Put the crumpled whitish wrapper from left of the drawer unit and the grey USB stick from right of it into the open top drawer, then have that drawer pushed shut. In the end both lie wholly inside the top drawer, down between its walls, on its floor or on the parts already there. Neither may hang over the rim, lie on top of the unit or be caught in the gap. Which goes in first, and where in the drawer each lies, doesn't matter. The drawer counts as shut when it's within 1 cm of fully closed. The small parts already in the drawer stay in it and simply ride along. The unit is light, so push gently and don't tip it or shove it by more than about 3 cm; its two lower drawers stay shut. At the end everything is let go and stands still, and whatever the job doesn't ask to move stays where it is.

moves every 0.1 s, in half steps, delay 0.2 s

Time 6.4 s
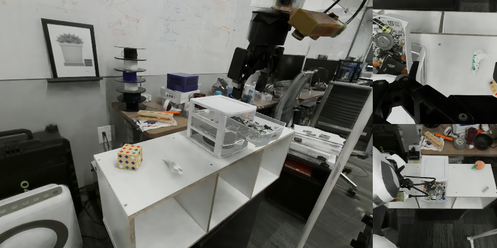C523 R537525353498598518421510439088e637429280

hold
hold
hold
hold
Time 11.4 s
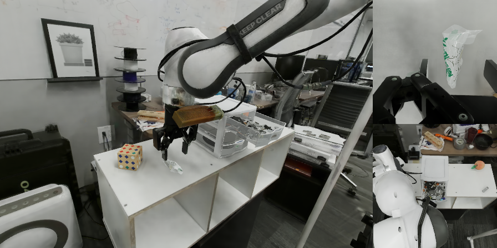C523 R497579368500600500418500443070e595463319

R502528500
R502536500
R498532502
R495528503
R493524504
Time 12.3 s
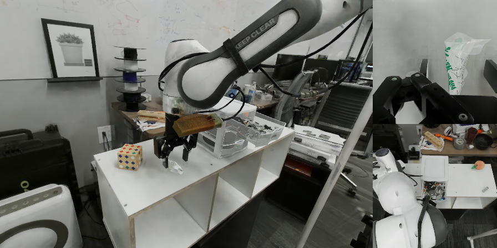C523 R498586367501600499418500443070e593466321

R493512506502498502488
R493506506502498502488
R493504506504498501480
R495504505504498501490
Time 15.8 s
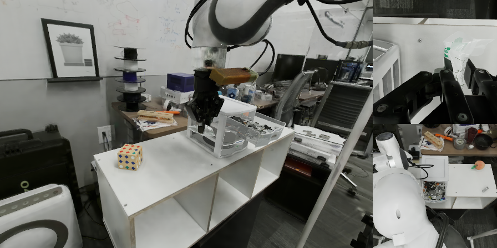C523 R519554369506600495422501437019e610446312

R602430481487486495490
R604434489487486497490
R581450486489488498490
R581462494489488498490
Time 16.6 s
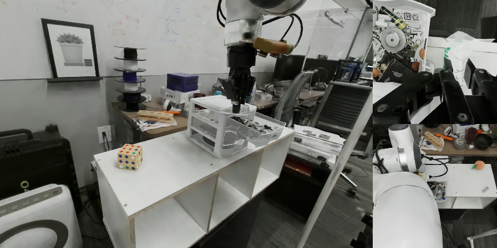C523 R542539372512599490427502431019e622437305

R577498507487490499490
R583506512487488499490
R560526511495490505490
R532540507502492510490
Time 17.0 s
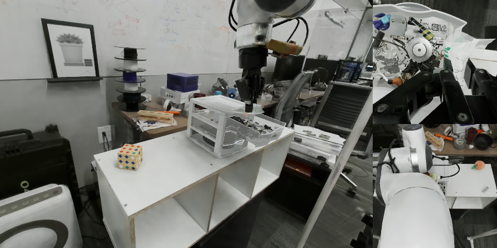C523 R554541377515598487429501429019e625436306

R510542500507492511490
R499540494514492515490
R497532497518492518490
R499524496520494518490
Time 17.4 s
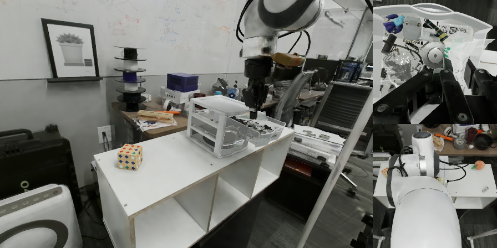C523 R557547380512599489430500429019e626436306

R508510492516494515490
R514504489515494513490
R516500488515494511490
R516500488517496511490
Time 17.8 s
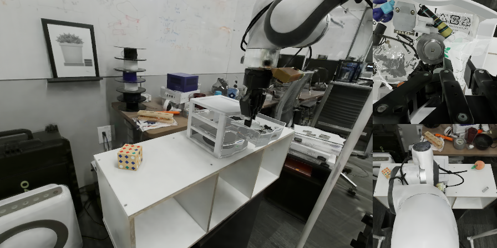C523 R554554381503600497430500428019e627436305

R518502490517496511490
R518504488517496511490
R520504487514498509490
R520502487510498506490
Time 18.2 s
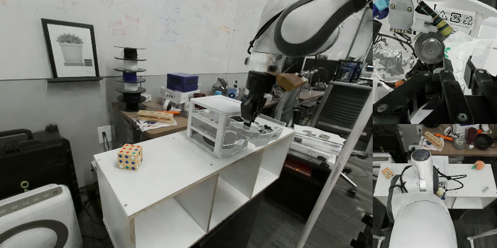C523 R554556381496600506431502428019e628434302

R522500489
R521498491
R519496492
R519496494
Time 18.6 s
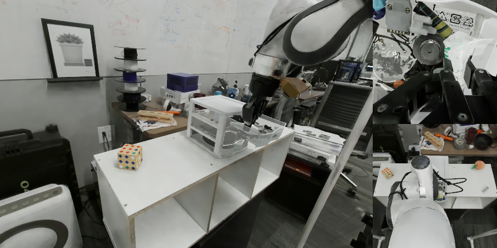C523 R554557381493599510431502427019e629433300

R519494494
R517494494
R511494495
R506494499
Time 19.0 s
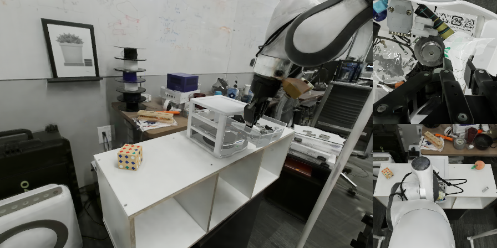C523 R555557380493599510431503427019e630433299

R500494502
R498496502
R497496503
R497498503
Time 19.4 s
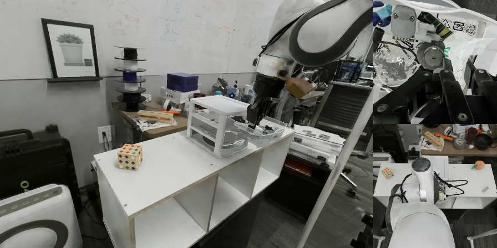C523 R557557379494599510431503428019e631432298

R497500503
hold
hold
hold
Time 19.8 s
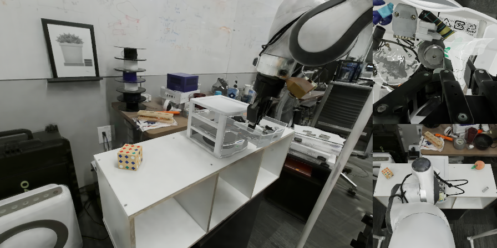C523 R557556380494599511432503427019e631432298

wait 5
R496500501500500500516
R496500501500500500516
R496500501500500500516
R498500500500500500509
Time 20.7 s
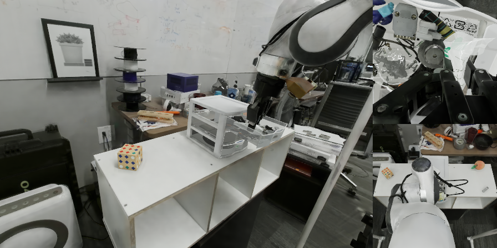C523 R557556380494599511432503427026e631432298

hold
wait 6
R500454500498502500500
R500404500498504500500
R522398518498512498500
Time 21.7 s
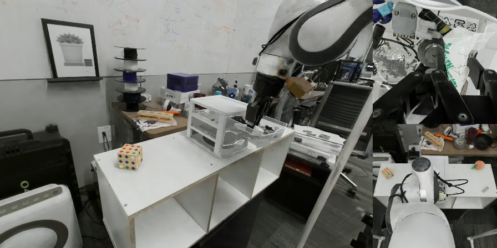C523 R556556380493599511432503427035e631432297

R545408529496518499500
R564434537494522499500
R575464545494526499500
R576484549492528500500
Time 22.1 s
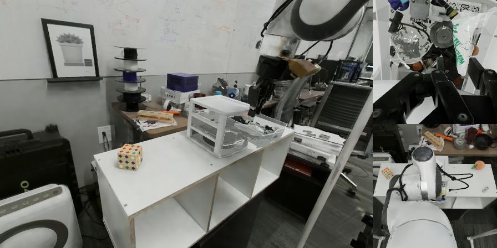C523 R558544385494599512428504430035e633431295

R577494551492528500500
R555496535492522502500
R549502538492524502500
R550506542492524502500
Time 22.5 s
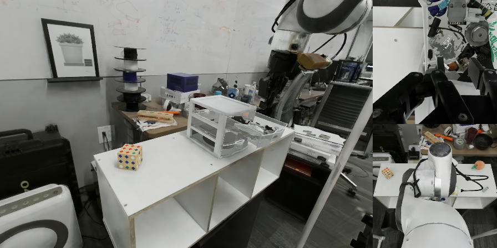C523 R572541395496599511420503440035e636431295

R556508551492528500500
R546508543492524500500
R545512547492524500500
R546516551492526502500
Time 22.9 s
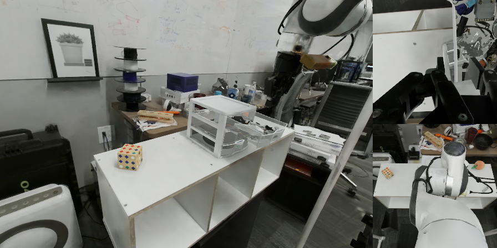C523 R579541402497599511415503447035e636432298

R552520558492530502500
R541518546492526502500
R539524549492526500500
R538528551492526500500
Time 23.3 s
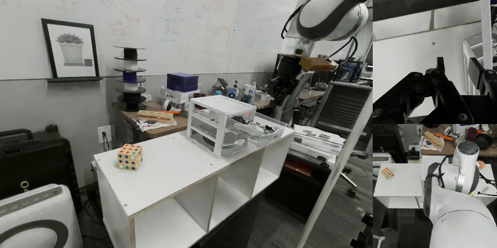C523 R587544410497599510410502457035e636433304

R544532558492528502500
R536526549492524502500
R536530551492526502505
R535534556492528502505
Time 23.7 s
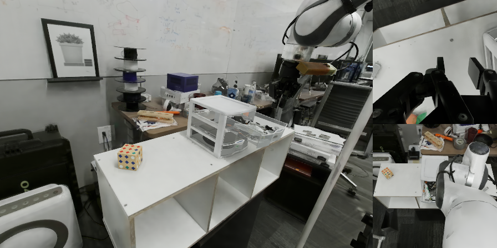C523 R595549420498600508405501468035e635437311

R538538561492530500500
R530532551492524500500
R532534552492524502500
R533536556492526502500
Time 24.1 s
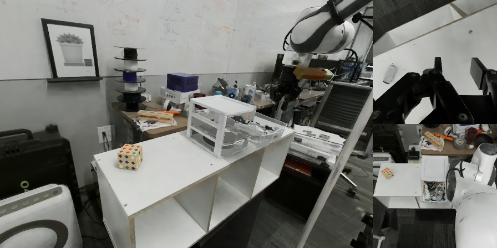C523 R601553427499600507403501477040e635440318

R539538563492528502500
R532532552494524499500
R533534554494524499500
R533536558492526500500
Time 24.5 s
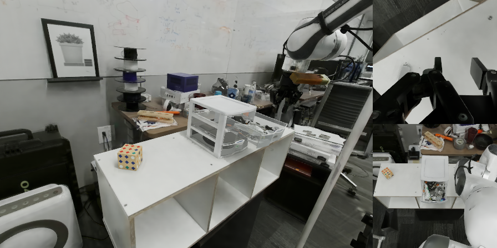C523 R607559436499600506401500487040e634445325

R537538564492530502500
R531532555494524501500
R531534557494524501506
R532536561494526499506
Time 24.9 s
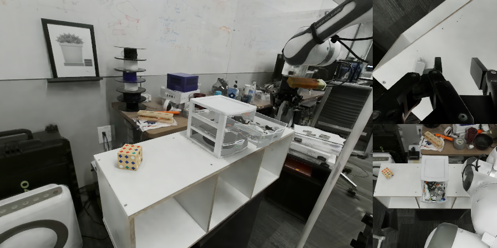C523 R615565445500600504400500499040e634453334

R535536564492528500505
R529532557494524501500
R523534548494520501500
R516534537496518501500
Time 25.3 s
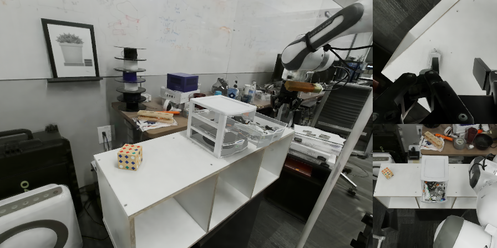C523 R621570454500600503400500510046e635460341

R513532530496516499500
R510528525496514499500
R506522519496512499500
R503516516496510501500
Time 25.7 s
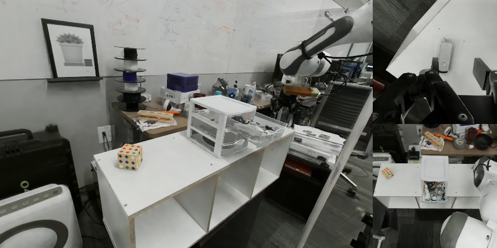C523 R624575458500600502401500515046e636466345

R503512512496510501500
R504510509496510501500
R504510509496510499500
R504510507494510499500
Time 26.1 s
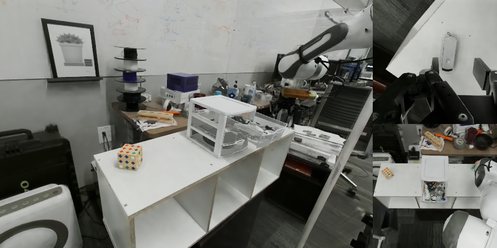C523 R626578461500600502402499518046e636470348

R501508506496508499500
R498504502496508501500
R496500501496506501500
R495498497496506501500
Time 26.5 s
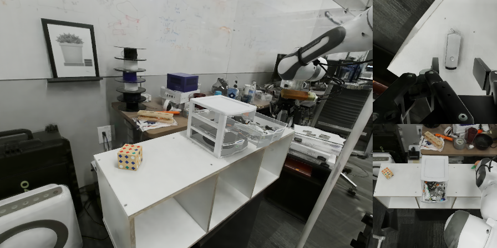C523 R627580463500600501402500520046e636473349

R495496497496506501500
R495496495496506499500
R497496497
R498498498
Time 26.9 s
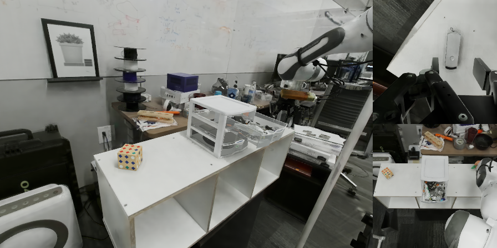C523 R627580463499600501402499521046e636474349

hold
hold
hold
hold
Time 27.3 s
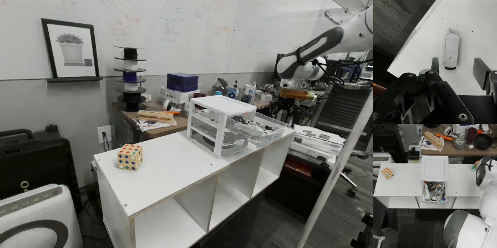C523 R626580463500600500403500522046e635474350

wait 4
R500516500
R502530500
R504540501
R503536503
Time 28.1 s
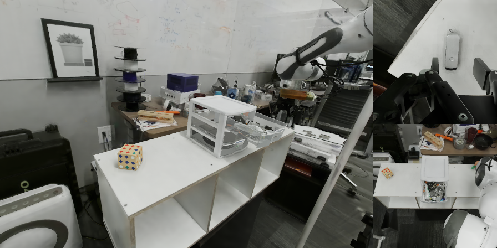C523 R626581462501600499403501523046e635475350

R502532508
R500526510
R498522511507498503500
R498522511507498503500
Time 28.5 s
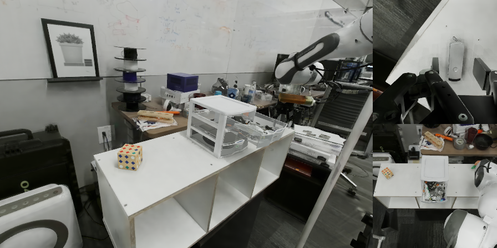C523 R627586461501600497403502523046e635477351

R498522509
R497520507
R497514507
R497510507
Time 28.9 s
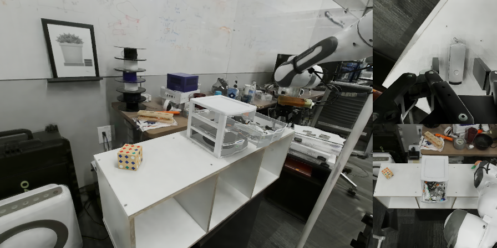C523 R627589461501600498403501523046e635478351

R497506507504498501488
R497504507504498501488
R497504507504498501483
R497506507504498501493
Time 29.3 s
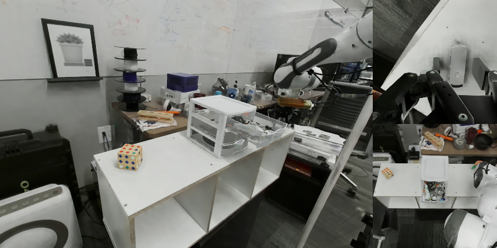C523 R627590461501600498403501523040e635479352

R499506504502498502487
R498508500502498502493
R500508498500498502474
R499508496500498502480
